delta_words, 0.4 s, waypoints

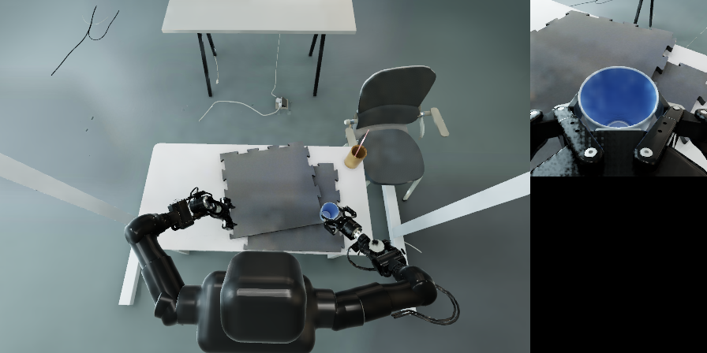R 277 1140 291, -53 47 71, 80 0 60, 78. L -163 1194 280, 37 93 3, -14 2 99, 83. Camera 1303, -1 93 38, 100 1 0

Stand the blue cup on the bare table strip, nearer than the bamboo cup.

R right 159 down 27 away 19 cw 27 close 5 L left 48 down 38 away 12 tipnear 3 ccw 1 tipleft 28 close 4
